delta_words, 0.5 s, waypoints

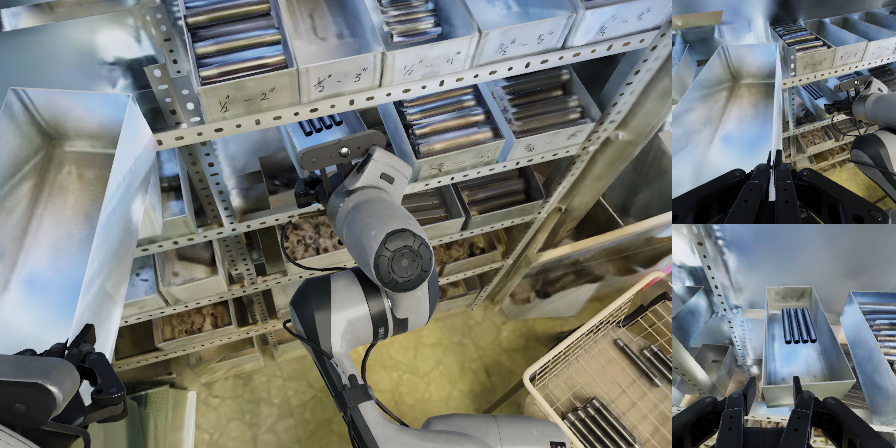R -17 763 512, -26 60 75, 95 0 33, 45. L -226 482 143, 0 61 80, 100 7 -4, 4. Camera 1182, 0 88 48, 100 0 0

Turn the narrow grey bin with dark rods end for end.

R left 40 down 45 away 50 tipnear 1 ccw 4 close 1 L left 60 away 150 tipnear 1 ccw 11 tipright 2 close 4
